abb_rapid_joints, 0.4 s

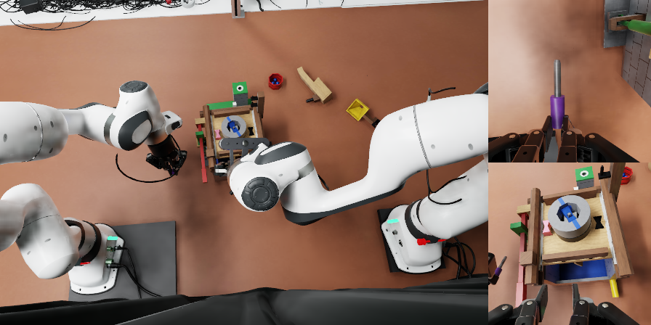R joints 26 5 57 -124 -46 131 114, 171 42 262, 50 15 -85, 2 -99 -16, 33. L joints -58 -11 15 -156 -19 132 -25, 211 252 123, -34 -9 -94, -3 -99 11, 16. Camera -165 28 1171, 35 -1 -94, -6 -100 -1
T_ROB_R: MoveAbsJ [25.8,4.8,57.3,-124.0,-45.7,131.1,113.7], vmax, fine, tool0;
T_ROB_R: g_MoveTo 32.5;
T_ROB_L: MoveAbsJ [-58.0,-10.8,14.6,-155.9,-19.4,131.5,-25.1], vmax, fine, tool0;
T_ROB_L: g_MoveTo 15.7;

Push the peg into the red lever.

T_ROB_R: MoveAbsJ [41.3,26.0,53.2,-105.6,-58.3,113.2,118.9], vmax, fine, tool0;
T_ROB_R: g_MoveTo 32.4;
T_ROB_L: MoveAbsJ [-57.1,-12.8,17.2,-154.1,-16.3,123.9,-14.5], vmax, fine, tool0;
T_ROB_L: g_MoveTo 0.0;
